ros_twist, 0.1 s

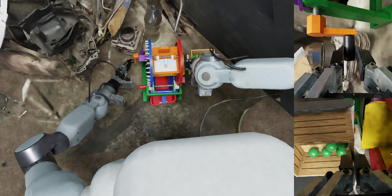R 460 -175 248, 50 -2 -87, 4 100 0, 3. L 537 92 94, 79 -52 -32, -37 0 -93, 16. Camera 104 48 1194, 22 -2 -98, -9 -100 0

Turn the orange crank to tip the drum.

right_twist: {linear: {x: 0.002, y: -0.004, z: -0.002}, angular: {x: 0.00, y: 0.00, z: 0.00}}
right_gripper: {position: 0.019}
left_twist: {linear: {x: 0.000, y: 0.000, z: 0.000}, angular: {x: 0.00, y: 0.00, z: 0.00}}
left_gripper: {position: 0.000}
